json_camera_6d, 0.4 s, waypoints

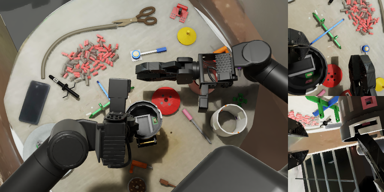R -13 -72 893, -100 2 8, -9 -38 -92, 30. L -55 63 855, 4 -12 99, 100 6 -3, 6. Camera 1005, 0 -22 -98
{"right": {"position": [-0.013, -0.072, 0.893], "rotation": [-0.010, 0.924, -0.381, -0.087, -0.381, -0.921], "gripper": 0.030}, "left": {"position": [-0.055, 0.063, 0.855], "rotation": [0.057, -0.991, -0.119, 0.998, 0.061, -0.028], "gripper": 0.006}}

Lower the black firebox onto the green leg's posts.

{"right": {"position": [-0.013, -0.072, 0.893], "rotation": [-0.012, 0.924, -0.381, -0.087, -0.381, -0.921], "gripper": 0.030}, "left": {"position": [-0.143, 0.014, 0.860], "rotation": [-0.277, -0.951, -0.137, 0.955, -0.288, 0.068], "gripper": 0.000}}
